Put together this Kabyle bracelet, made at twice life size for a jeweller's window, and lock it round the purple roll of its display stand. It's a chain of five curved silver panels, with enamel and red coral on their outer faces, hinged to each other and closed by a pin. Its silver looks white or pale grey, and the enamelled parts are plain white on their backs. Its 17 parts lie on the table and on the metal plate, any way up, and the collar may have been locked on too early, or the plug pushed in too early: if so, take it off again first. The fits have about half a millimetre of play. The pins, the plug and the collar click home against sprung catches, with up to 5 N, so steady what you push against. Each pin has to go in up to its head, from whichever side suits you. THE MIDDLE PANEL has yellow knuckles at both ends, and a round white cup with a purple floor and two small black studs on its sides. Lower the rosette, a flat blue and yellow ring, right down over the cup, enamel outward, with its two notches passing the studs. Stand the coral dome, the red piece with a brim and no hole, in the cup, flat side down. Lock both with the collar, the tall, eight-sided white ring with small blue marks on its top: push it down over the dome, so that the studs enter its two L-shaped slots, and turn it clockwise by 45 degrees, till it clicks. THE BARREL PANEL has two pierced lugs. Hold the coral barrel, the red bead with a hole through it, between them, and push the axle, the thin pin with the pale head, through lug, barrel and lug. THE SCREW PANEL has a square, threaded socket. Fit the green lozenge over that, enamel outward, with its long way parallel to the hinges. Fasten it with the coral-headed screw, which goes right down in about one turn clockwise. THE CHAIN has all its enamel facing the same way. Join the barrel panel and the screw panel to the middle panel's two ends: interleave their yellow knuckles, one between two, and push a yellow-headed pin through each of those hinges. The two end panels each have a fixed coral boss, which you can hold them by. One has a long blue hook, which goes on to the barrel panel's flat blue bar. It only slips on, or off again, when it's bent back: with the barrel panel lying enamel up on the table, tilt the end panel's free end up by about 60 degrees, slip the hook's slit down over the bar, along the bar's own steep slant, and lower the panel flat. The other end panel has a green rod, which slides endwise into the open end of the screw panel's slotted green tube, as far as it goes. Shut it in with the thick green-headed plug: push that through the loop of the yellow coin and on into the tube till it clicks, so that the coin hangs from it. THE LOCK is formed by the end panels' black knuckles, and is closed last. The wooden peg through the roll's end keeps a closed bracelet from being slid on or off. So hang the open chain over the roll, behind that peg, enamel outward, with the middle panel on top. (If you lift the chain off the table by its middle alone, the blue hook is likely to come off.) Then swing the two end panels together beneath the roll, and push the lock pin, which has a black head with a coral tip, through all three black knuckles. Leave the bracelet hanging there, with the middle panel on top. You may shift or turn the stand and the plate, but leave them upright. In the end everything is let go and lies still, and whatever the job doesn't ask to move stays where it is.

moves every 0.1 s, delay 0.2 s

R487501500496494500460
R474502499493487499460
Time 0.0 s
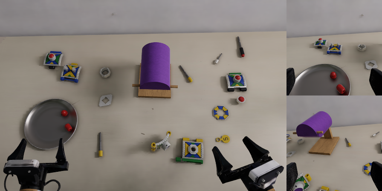C565 R557670293464520591592522531100 L422672297496521598599511502100

R465502500491483498466
R462498501492483499486
R464499502493485498495
R465502503493487497500
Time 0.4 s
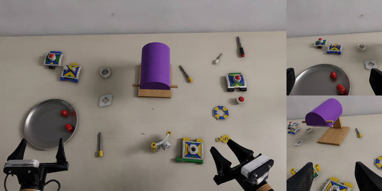C565 R548673293452532582587525542052 L422672297496521598599511502100

R466506503493488496500
R466509504494489495500
R468513504494490493500
R469516504495491491500
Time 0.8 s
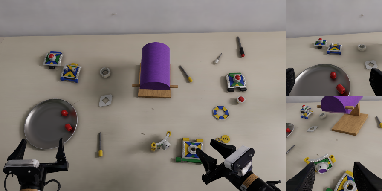C565 R537677293442543570582526552051 L422672297496521598599511502100

R471521503496493489500
R472524502497494488500
R478526502499496486500
R484525503500497486500
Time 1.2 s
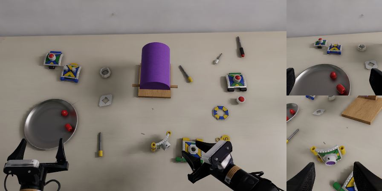C565 R528685293441556559578522558051 L422672297496521598599511502100

R488522503501497488500
R491512503502498493500
R493509502502498494500
R494509502502498494500
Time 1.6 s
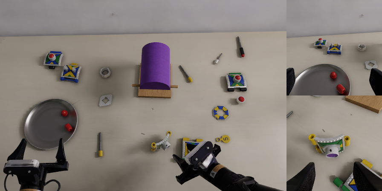C565 R524694292448565555579511561051 L422672297496521598599511502100

R495510502502498493500
R495509502502498494500
R495508502502498495500
R495507502502499496500
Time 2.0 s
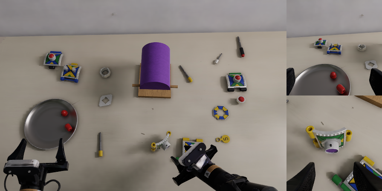C565 R523698292452569554578506562051 L422672297496521598599511502100

R495507501502499496500
R495506501502499496500
R496504502502499497500
R497501503
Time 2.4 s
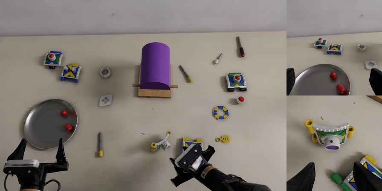C565 R522701292454571554578502563051 L422672297496521598599511502100

R497499503
R496498502
R496498502
R497499502
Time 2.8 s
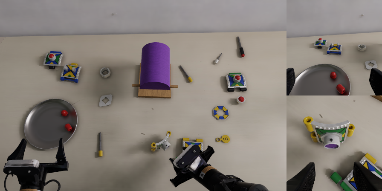C565 R522701292455571554578501563051 L422672297496521598599511502100

R498499502
hold
hold
hold
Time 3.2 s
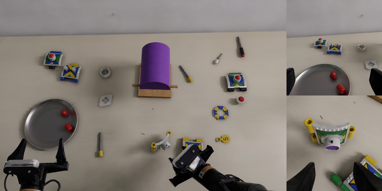C565 R522701292455571555577500563051 L422672297496521598599511502100

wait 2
R493507506
R487515513
R481519518500499501500
R480520520
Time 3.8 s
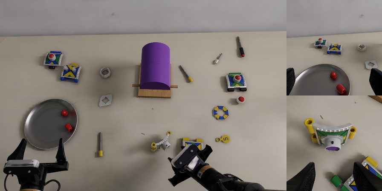C565 R520703293456571555577498564051 L422672297496521598599511502100

R484516517
R488513513
R494507508
R498502505
